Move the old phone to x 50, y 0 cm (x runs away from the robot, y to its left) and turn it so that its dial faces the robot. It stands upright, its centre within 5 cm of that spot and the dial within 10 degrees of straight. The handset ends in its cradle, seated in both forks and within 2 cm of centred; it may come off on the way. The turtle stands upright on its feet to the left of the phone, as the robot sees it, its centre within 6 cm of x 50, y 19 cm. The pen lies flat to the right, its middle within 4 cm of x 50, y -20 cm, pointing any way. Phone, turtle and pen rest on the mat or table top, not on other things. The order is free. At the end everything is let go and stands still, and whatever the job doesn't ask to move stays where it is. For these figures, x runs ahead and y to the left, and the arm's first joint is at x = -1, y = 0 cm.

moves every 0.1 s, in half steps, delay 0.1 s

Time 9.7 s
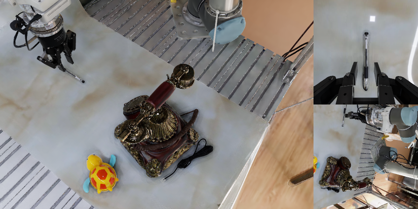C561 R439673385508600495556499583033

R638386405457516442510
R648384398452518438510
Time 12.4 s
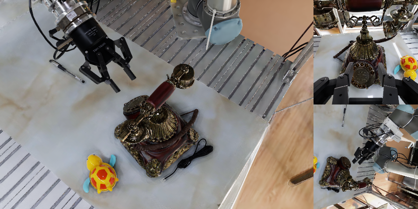C561 R489643347561554442569500572048

R576508429
R593510413
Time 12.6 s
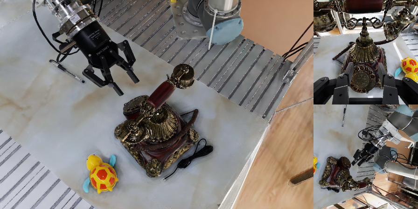C561 R493644344561554442569500572048

R596510411
R593510413
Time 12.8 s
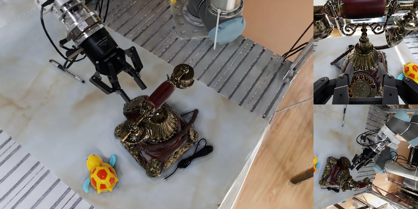C561 R497644340561554442569500572048

R578508429
R561506442
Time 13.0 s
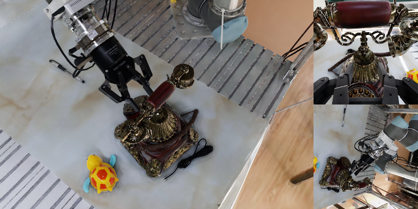C561 R504645333561554442569500572048

R541504462
R524502478
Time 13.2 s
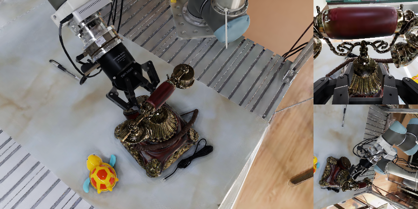C561 R507645330561554442569500572048

R513502489
R508502495
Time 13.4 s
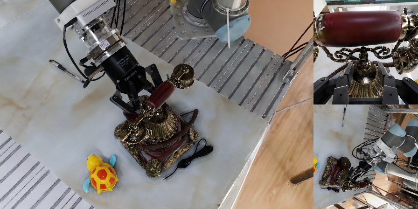C561 R509645329561554442569500572048

R504500498
hold
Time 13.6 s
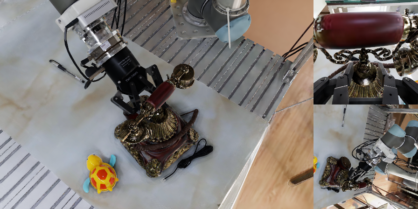C561 R509646328561554442569500572048

hold
hold
R500500500502500500460
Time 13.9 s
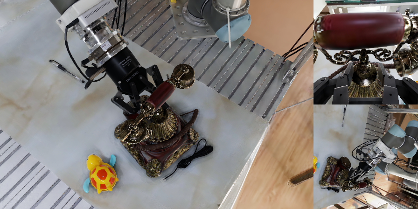C561 R509645328561554442569500572048

R500500500500500500460
R500500500500500500460
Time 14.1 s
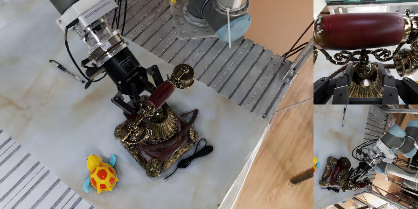C561 R509645328561554442569500572048

hold
R498500500500498500461
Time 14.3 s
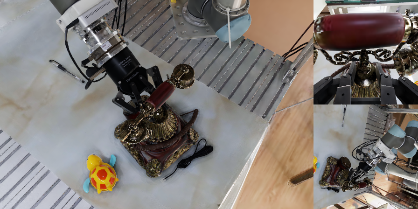C561 R509645328561554442569500572026

R498500502500500500475
R500488502500500500475
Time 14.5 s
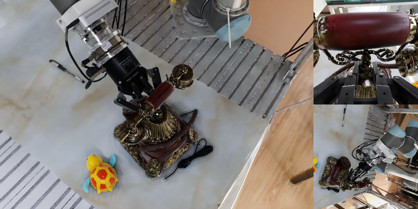C561 R509646329561555442569500573026

R500478500500500500475
R498468500
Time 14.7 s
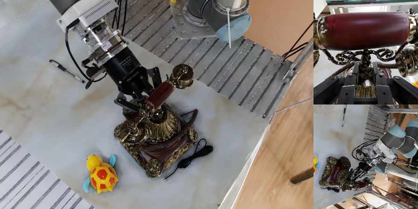C561 R510645329561555443569499573026

R498458498
R498466498
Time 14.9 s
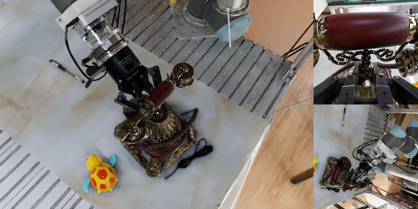C561 R510644329561555443569499573026

R498474498
R498484498
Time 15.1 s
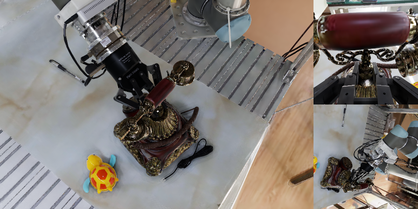C561 R510642329561555443569499573026

R498490498
R498492498
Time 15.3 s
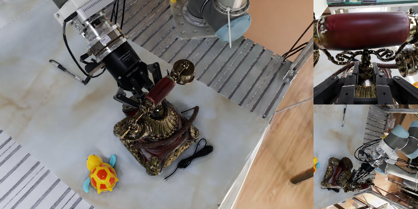C561 R510641329561555443569499573026

R498494498
R498494498
R498494498
R498494498
R498494498
R498496498
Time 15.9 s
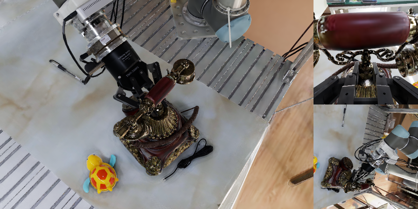C561 R509641329561555443569500573026

hold
hold
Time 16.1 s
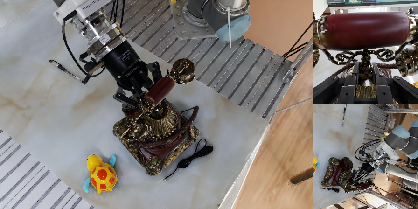C561 R509640329561555443569500573026

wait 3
R496502504500504500490
R493502509500508500490
R483502518500518500490
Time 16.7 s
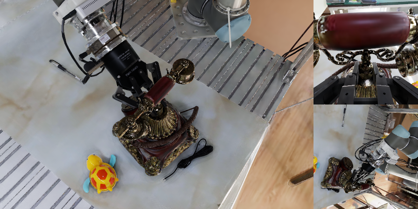C561 R509640329560555442569500572026

R476502526500528500490
R463502537500542500490
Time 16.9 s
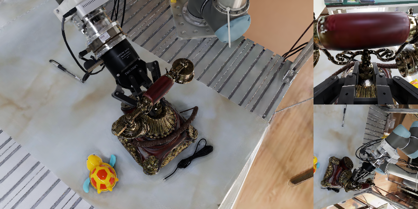C561 R508640329559555440571500570026

R452502548500554500490
R441502557500566500490
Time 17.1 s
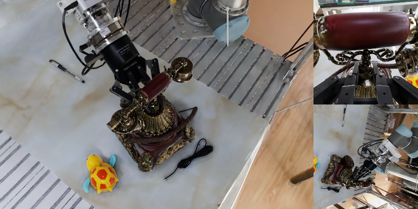C561 R505640332552555434578500562026

R434502566500574498490
R426502567500580498490
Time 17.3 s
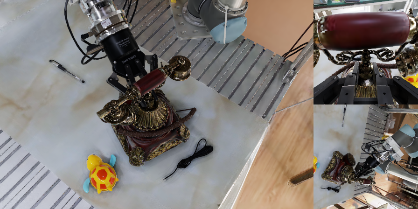C561 R501640336542555428586500551026

R420502567500582498490
R413502564500584500490
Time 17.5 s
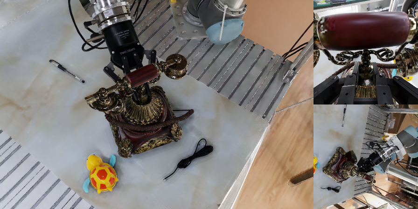C561 R498640339533555423592500539026

R409500560500584500490
R402500555500586500490
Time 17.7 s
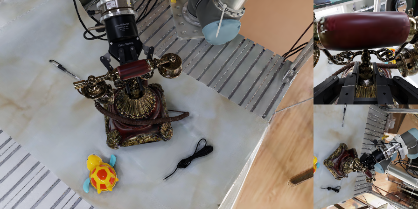C561 R491640344515555418598500518026

R398500551498586500490
R396500547498584500490
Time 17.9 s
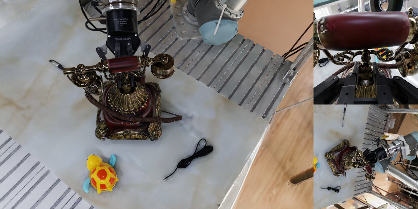C561 R485640347500555417600500500026

R395500543498584500490
R403498539498576500490
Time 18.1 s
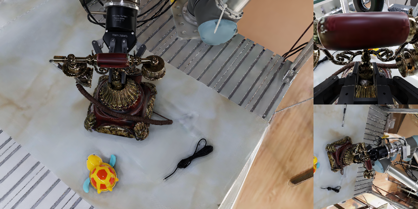C561 R479641349486555418599500483026

R411498534498570500490
R428508527498556502490
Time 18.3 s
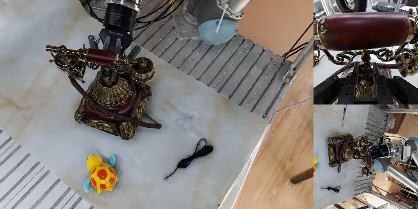C561 R475641351476555420596500471026

R442518521498544502490
R461528514498530502490
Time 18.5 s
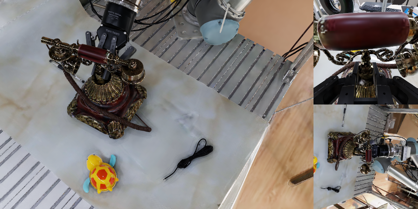C561 R469641353464555425590500457026

R475534510500518500490
R486528505500510500490
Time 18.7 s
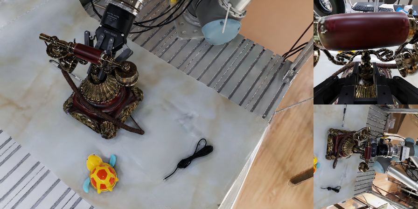C561 R467642354460555426588500453026

R492520503
R496512502
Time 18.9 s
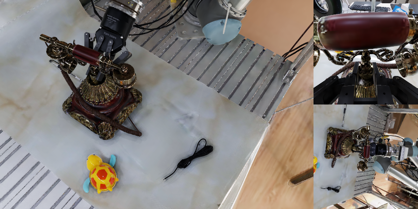C561 R466645354459555427587500450026

R496506502
R498504502
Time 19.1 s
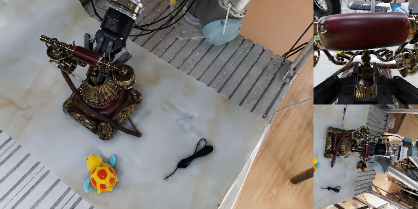C561 R466645354459555427587500450026

hold
hold
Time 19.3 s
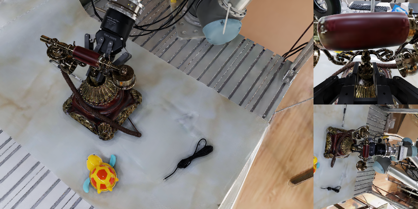C561 R466645354458555427587500450026

hold
hold
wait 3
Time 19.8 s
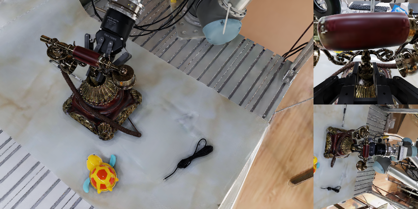C561 R466645354458555427587500450026

hold
hold
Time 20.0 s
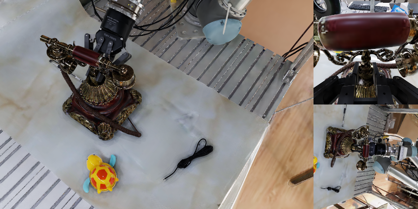C561 R466645354458555428587500450026

R500500500500500500521
R500500500500500500521
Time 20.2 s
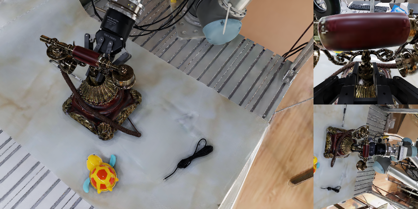C561 R466645354458555428587500450026

R500500500500500500521
R500500500500500500521
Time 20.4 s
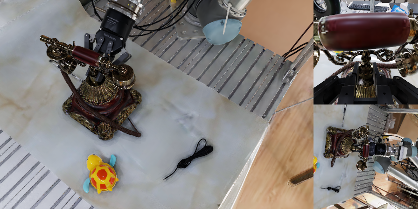C561 R466645354458555428587500450027

R500500500500500500520
hold
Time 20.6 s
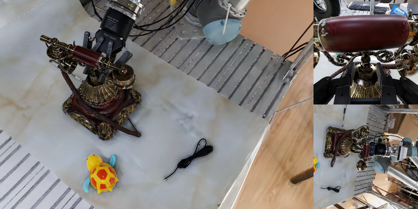C561 R466645354458554428586500450047

hold
hold
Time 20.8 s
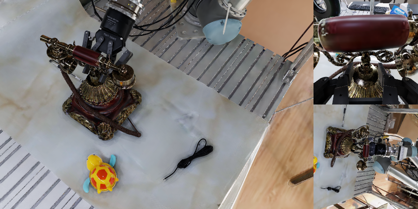C561 R466645354458555428586500450047

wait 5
R502500504506500497500
R505498508511500493500
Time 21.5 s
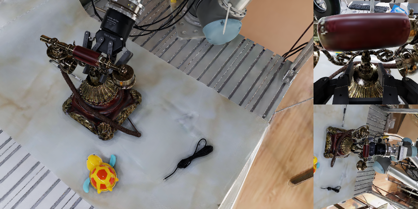C561 R466646354458555428586500450047

R512494521527500486500
R517490531540500476500
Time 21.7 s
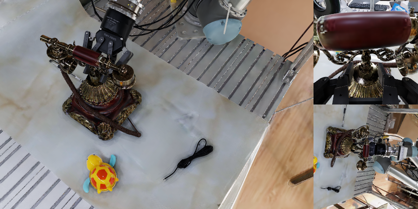C561 R466646355459558429586500450047

R526472546559500467500
R535452557573498459500
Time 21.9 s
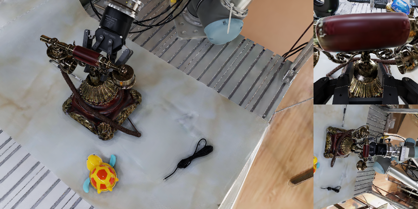C561 R467645357463566435586499450047

R540408563580490457500
R544370564584482456500
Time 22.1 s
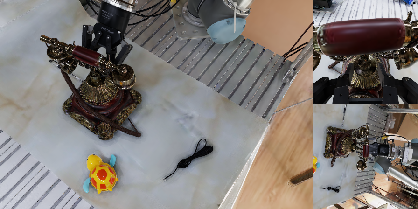C561 R469642360469579446586499450047

R541340551581472461500
R537320537577462467500
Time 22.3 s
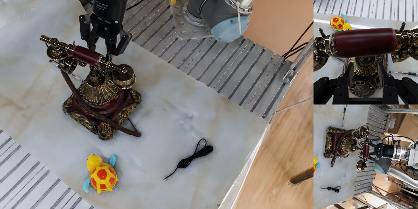C561 R471634363479589460588500453047

R526346482564450476509
R516376428553440483509
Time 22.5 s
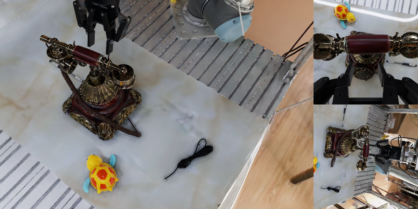C561 R472626365486594470591500459047

R507420371539432490518
R499452329532426493518
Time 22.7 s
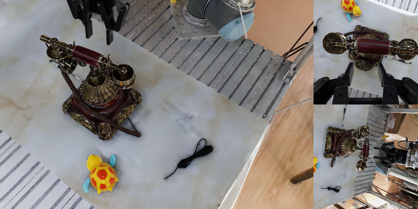C561 R474616360495598482596500473051

R495476304526422496523
R491488288522420498518
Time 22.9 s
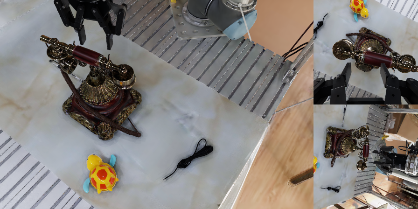C561 R473614352498599487599500485058

R491506282520420500523
R490518280518420502518
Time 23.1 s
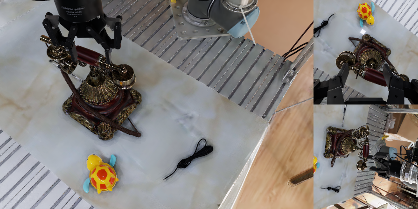C561 R473613337501600492600500506069

R494562300514426503518
R496600320512432505514
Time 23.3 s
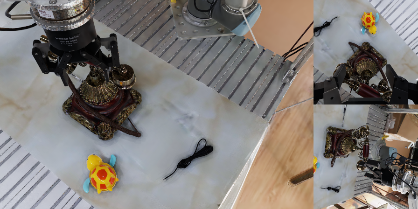C561 R472614323501600496598500522078

R500646359508444503510
R500678392506456503505
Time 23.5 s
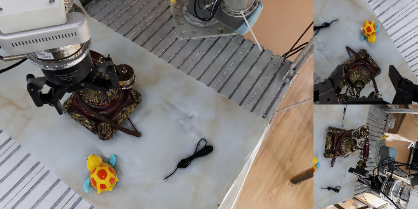C561 R472619315501600498595500532084

R501698422504466502500
R503714442502472500500
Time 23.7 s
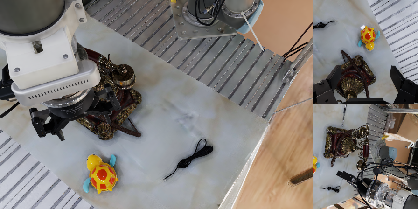C561 R472628308500600499591500542087

R502704458502478500500
R503692466500480500500
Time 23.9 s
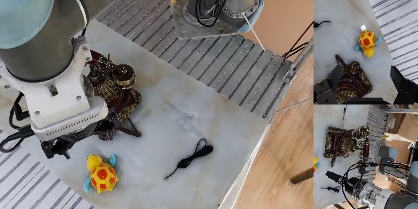C561 R472644303500600500588500548088

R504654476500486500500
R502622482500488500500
